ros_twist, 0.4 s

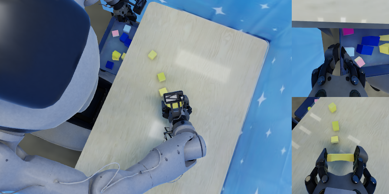R 350 124 71, -42 64 -64, 84 55 1, 84. L 29 418 -64, 52 -12 -84, 0 -99 14, 2. Camera 308 -59 1103, -6 15 -99, 92 39 0

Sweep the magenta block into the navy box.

right_twist: {linear: {x: -0.011, y: 0.013, z: -0.094}, angular: {x: -0.01, y: 0.02, z: 0.02}}
right_gripper: {position: 0.044}
left_twist: {linear: {x: 0.000, y: 0.012, z: 0.001}, angular: {x: 0.00, y: 0.00, z: 0.00}}
left_gripper: {position: 0.000}
